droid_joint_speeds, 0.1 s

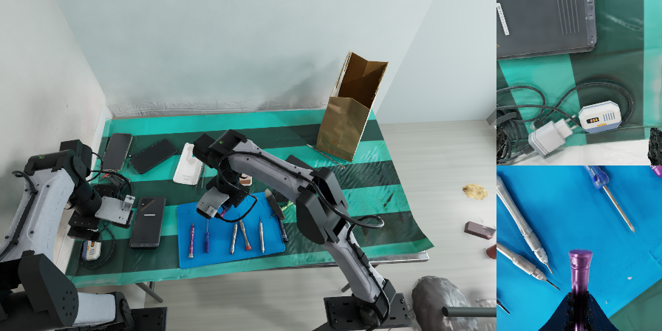R joints 48 135 124 -81 -9 -94, 283 43 74, -13 8 -99, 62 78 -2, 9. L joints 9 81 69 -78 0 109, 225 350 137, -2 0 -100, -98 18 2, 93. Camera -109 5 864, 56 -3 -83, -6 -100 0

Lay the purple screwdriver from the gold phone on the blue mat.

[0.21, 0.05, -0.03, -0.11, -0.11, -0.49, 1.00, 0.00, 0.00, 0.00, 0.00, 0.00, 0.00, 0.00]
